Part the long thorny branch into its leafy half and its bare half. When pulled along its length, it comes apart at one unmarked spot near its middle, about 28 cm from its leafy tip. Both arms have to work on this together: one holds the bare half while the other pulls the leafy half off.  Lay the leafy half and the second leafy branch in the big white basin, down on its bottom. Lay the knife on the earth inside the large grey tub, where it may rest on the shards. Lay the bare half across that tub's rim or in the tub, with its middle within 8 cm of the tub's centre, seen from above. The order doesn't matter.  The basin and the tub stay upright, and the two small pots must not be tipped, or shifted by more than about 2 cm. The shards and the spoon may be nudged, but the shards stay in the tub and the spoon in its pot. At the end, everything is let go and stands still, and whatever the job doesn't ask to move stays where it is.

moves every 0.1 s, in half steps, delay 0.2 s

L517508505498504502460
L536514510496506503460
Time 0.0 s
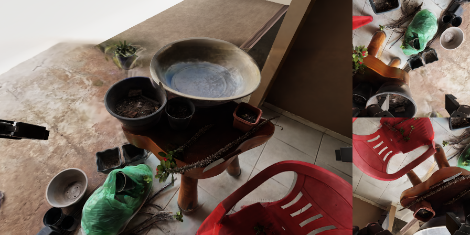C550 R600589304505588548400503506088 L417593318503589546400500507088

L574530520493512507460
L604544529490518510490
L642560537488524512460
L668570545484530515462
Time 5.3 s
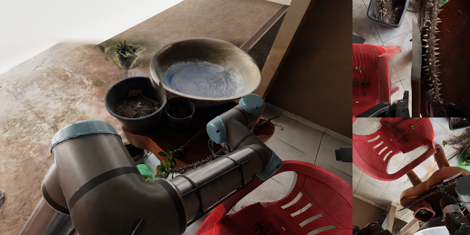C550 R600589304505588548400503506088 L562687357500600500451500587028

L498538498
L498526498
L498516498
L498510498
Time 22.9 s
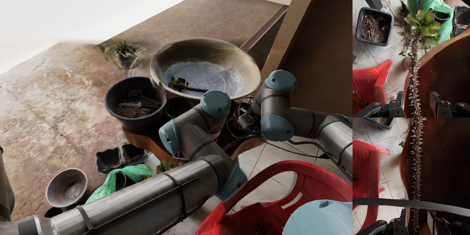C550 R574663371498599515444486582037 L528663344499600510462491592046

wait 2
R497514505500500500508 L498514500500498498500
R493528507500498500508 L496528501
R488558514500496500508 L494560501500496498500
R485586517500496500508 L492588503500494500500
R485606521 L493606505
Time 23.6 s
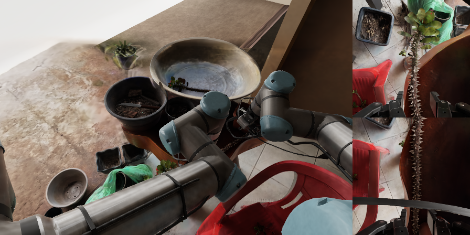C550 R574665372498599515444486582041 L527665344500600510461491592046

R485618521 L495618507
R489614520 L495614509
R491608518 L495610509
R494594513 L497594509
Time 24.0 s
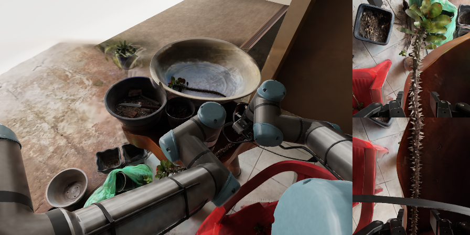C550 R573677374498599515443486581045 L527678345499600509459491591046

R496582511 L497582509
R497564509 L497564507
R497550507 L499550504
R499532504 L498532502
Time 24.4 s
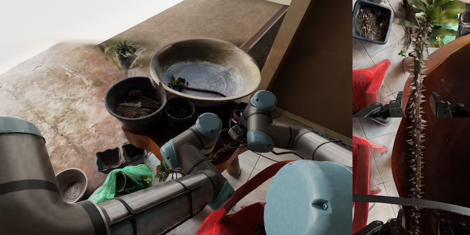C550 R572688376498599515442486581045 L527689346499600510459491591046

R498520502 L498520502
R498510500 L498510502
R498506500 L498504502
hold
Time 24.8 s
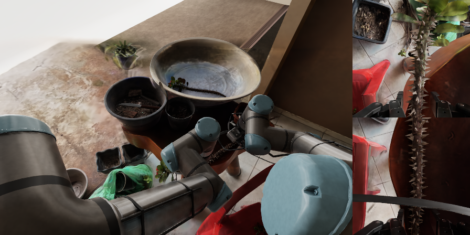C550 R572692377498599515442486581045 L527693346499600510459491591046

hold
hold
hold
hold
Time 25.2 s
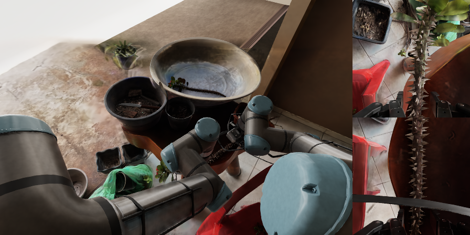C550 R572693377498599515442486581045 L526693346499600510459491591046

R500498500500498500460 L500500500500500500460
R500498500500498500460 L500500500500500500460
R500496500500498500460 L500500500500500500460
hold
R500496500500500502465 L500498500500500500461
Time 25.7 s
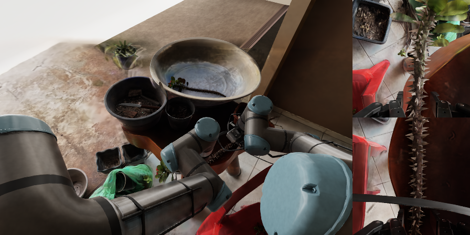C550 R572693377498599515442487580036 L526693346499600510459491591039

R500496502500500502481 L500498500500500500476
R500498502500500502485 L500500500500500500478
R500498502500500500485 L500500500500500500478
R502500502500500500485 L500500500500500500478
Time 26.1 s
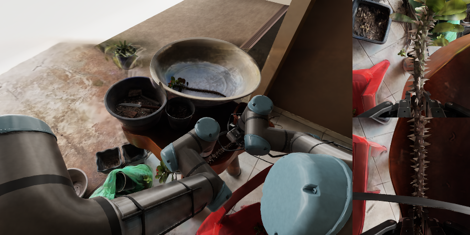C550 R572693376498599515442486580016 L526693346499600510459491591022

R502500502
hold
L491498493
L482498487
L470498481
L461496476
L457496473
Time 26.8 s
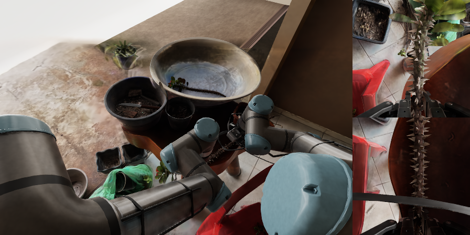C550 R572692377497599515442486580015 L525693346499600510459491591022

L455494473
L459494474
L464494478
L473494484
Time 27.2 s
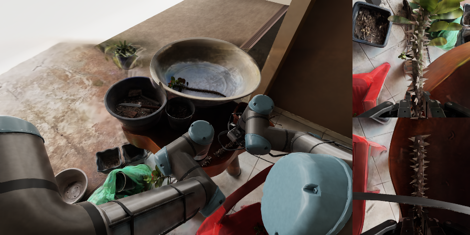C550 R572692377498599515442486580015 L520693342499600509459491591022

L484496491
L491496495
L495496497
L498496498
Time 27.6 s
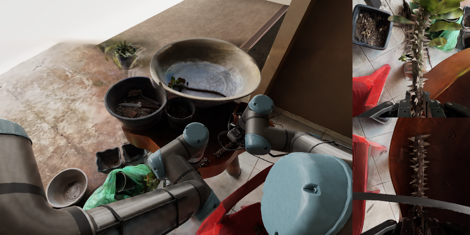C550 R572692377498599515442486580015 L517692341499600509459491591022

hold
hold
hold
hold
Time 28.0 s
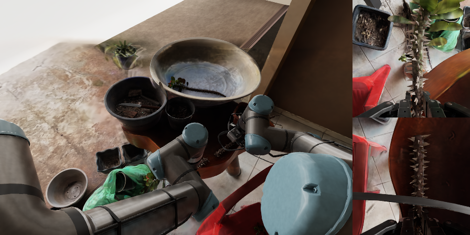C550 R572692377498599515442486580015 L517692340499600509459491591022

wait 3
R507486491 L502484500
R511472482 L502466500
R528440463502498500490 L506430511500504500490
R544410450502494498490 L512398522500506502490
R566378436503484495490 L523370553503514504490
R583354427505474495490 L534352579505520505490
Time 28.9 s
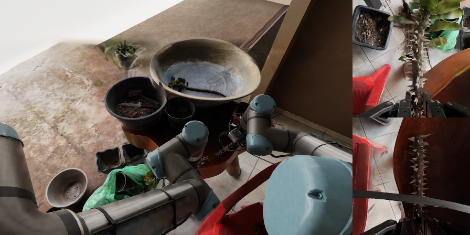C550 R574688374498599515441486580015 L517687341499600510460491591022

R597338425507462493490 L543348612508526509490
R605328423507454491490 L551350633510530510490
R605332427508452488490 L556358651510534510490
R602340430508452488490 L560370662510538512490
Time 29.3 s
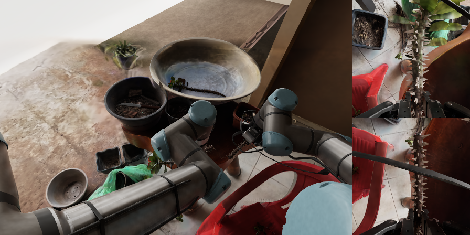C550 R584671366498599517432486572015 L522669351498599512468488594022

R589360440506456489490 L561380670510540512490
R578376448507462491490 L562390676511542514490
R562402459505470491490 L558404677511544514490
R550420469505476493490 L556416677513544514490
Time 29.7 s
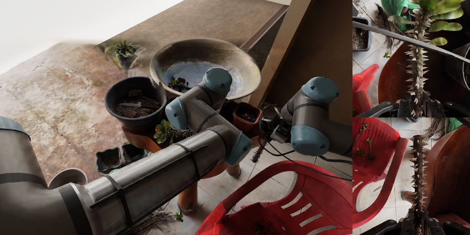C550 R595653358499598519419488557015 L529654371496598517484483597022

R533446480503484495490 L552432676512544512490
R520466488502490498490 L548446676512542510490
R511480494 L540464678512542508490
R508488499 L535480681513540506490
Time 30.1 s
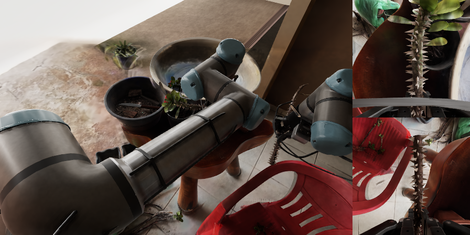C550 R600645354499598521413489549015 L536643392494597523503477597022

R504492499 L525510686514538502490
R504494501 L518536692516536497490
R502494502 L505572686517528491490
R502496502 L496602681518522485490
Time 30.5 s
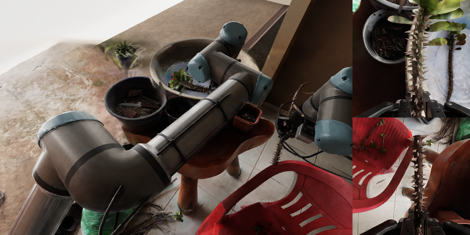C550 R601644354499598520413489548015 L541641414497596529519472594022

L487630662517514479490
L480652647516508477490
L480660623514502477490
L481664603510500478490
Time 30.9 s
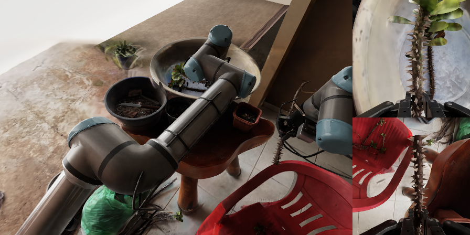C550 R601643354499598521413489548015 L540654435506593536525464590021

L485654580507498483490
L490648561506498485490
L493628544502498489490
L498610535503498493490
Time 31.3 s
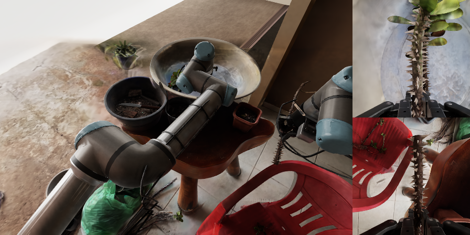C550 R601643354499598521413489548015 L538672447514591540521458588021

L500588524
L501570516
L502548510
L501532506
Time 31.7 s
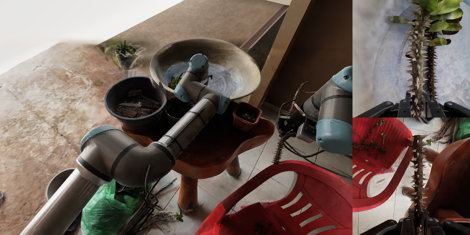C550 R601643354499598521413489548015 L538684451516590541520456588021

L501520504
L500512502
L500508500
L500506500
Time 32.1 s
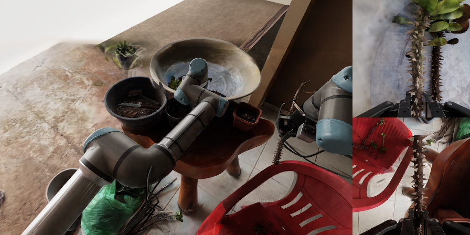C550 R601643354499598521413489548015 L538687452516590541519456588021

L500504500
L500504500
hold
hold
hold
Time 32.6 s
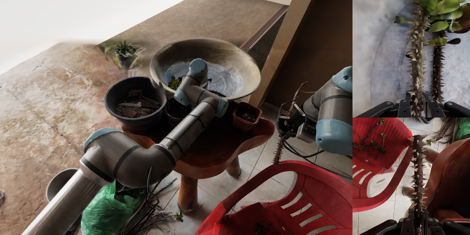C550 R601643354499598521413489548015 L538688452516590541519456588021

hold
L500498498500500500515
L500498498500500500515
L500498498500500500515
L500496500500500500515
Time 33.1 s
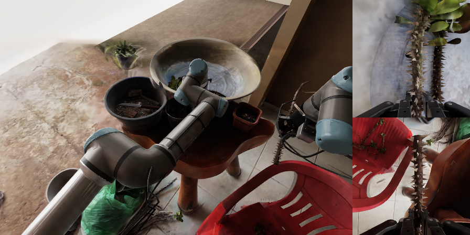C550 R601643354499598521413489548015 L538688452516590541519456588021

L500478498500500498514
L497466494
L494438487
L488414480
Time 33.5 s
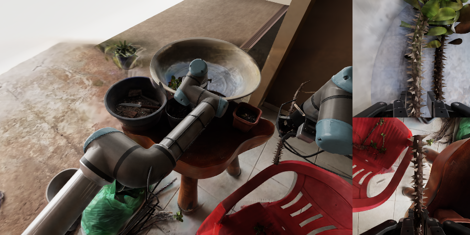C550 R601643354499598521413489548015 L538687451516590541519456588036

L476380466498498500500
L464354455496496501500
R480496503500496500490 L443334441492492501500
R463492508502490500490 L426324431490488502500
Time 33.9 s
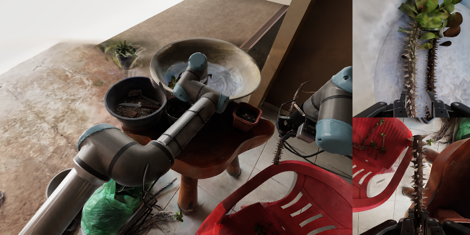C550 R601643354499598521413489548015 L536676449517590540519457588036

R422482517502480498490 L403324419486484502500
R389474525504472497490 L388330411484482501500
R349464534506462497490 L372342402484478501500
R322456540505456495490 L360354394484478501500
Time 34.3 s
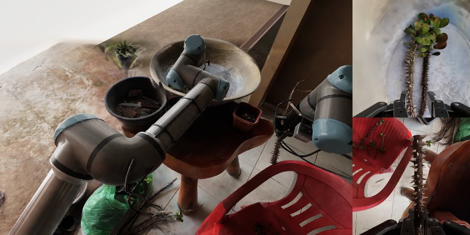C550 R595643355499598521410489543015 L527655440514592537514461591036

R302452544507450495490 L351370385484476501500
R291452547507448495490 L344382378486476500500
R285454548507448495490 L336400371488474500500
R281454549507446495490 L332412368490474500500
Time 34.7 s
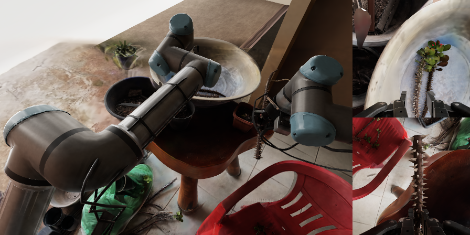C550 R574637360496597523404490526015 L510637428511594532506467594036

R279456551507448495490 L327428365492476499500
R279458551507448495490 L323438364492476499500
R278462554507450495490 L321450364492476499500
R278464554505450493490 L319456364494476499500
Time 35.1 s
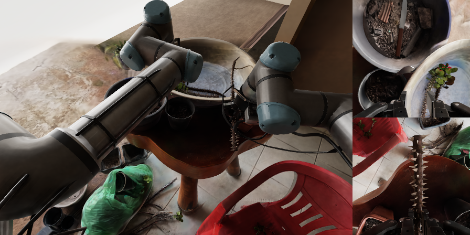C550 R548632366493597525400492504015 L490627412507595529496471596036

R279472558505454493490 L315466365494476499500
R279476560503456493490 L313472365496478499500
R280490564499460494490 L313478365496478499500
R280500568497464496490 L311482368496478499500
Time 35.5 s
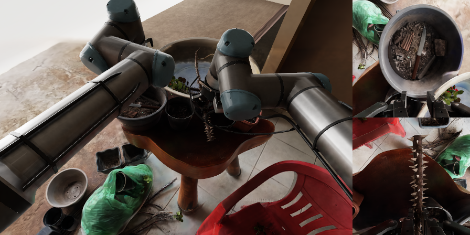C550 R522628373491596525402495483015 L468621396505596527486473595036

R285516573493472497490 L311486368496478499500
R290532578489478498490 L310488370496478499500
R305548580486484498490 L314490373496478501500
R317562580481490497490 L319492376496480501500
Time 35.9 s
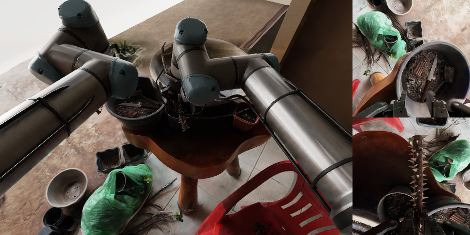C550 R496628382489597522405496470015 L445619380503596526477475594036

R340576572481496497490 L333496386496482501500
R359584566481500497490 L346496394496484501500
R385594554484502499490 L369498411496486501500
R406602546486502498490 L387500422498488500500
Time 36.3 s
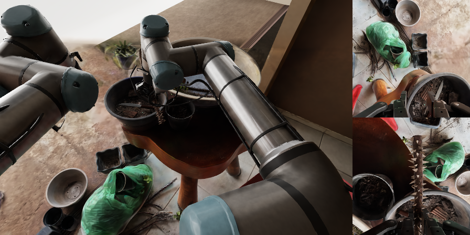C550 R475636391489598514406495466015 L424617366501597525469476592036

R433600534490502500490 L410500438498490500500
R451596524492502499490 L429500451498492500500
R468578516 L452502468
R481564509 L470502481
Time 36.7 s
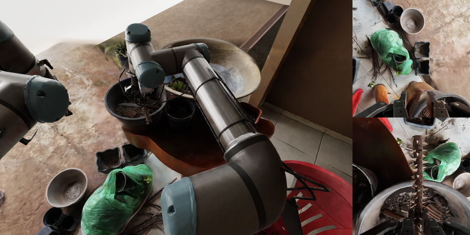C550 R465648397490599509406493468015 L411617357499597525465477591036

R489542506 L484502489
R494526503 L493502495
R496516501 L496502499
R498510500
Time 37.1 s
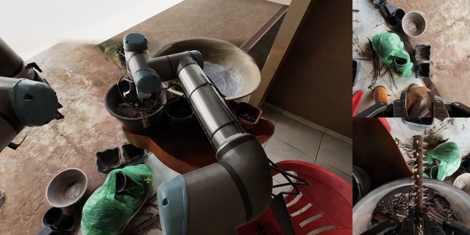C550 R462654398490599508405493468015 L407617355499597524464477590036

R498506500
hold
hold
hold
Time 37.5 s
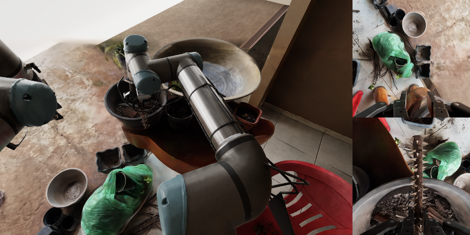C550 R462655398490599508405493468015 L407617355499597524464477590036

hold
hold
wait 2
R500498500500500500536
R500498500500500500536
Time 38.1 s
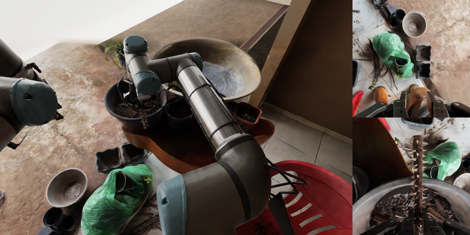C550 R462656398490599508405493468015 L407617355499597524464477590036

R500498500500500500536
R500498500500500500536
R502480498500500500533
R504462497500500500515
